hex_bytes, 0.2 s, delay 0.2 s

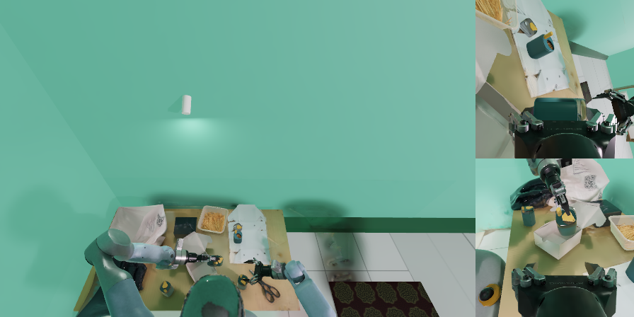R 56 1274 385, -83 54 16, 20 1 98, 85. L -97 1280 448, 84 52 14, 54 -80 -26, 86. Camera 1427, 2 72 70, 100 -2 0

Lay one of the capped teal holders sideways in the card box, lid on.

6CC78375A77878D8672AF7F27B87EC8C778F8F48DB
